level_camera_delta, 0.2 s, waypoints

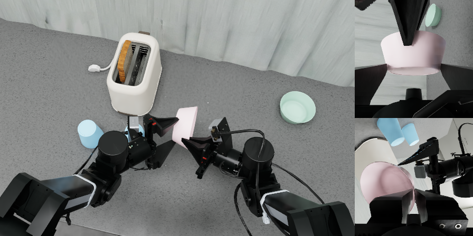R 38 765 284, -87 16 47, -49 -46 -74, 4. L 7 780 315, 79 23 56, -5 94 -32, 83. Camera 991, 2 91 41, 100 -2 0

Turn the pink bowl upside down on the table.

R501500501500500500536 L500500500500500500491
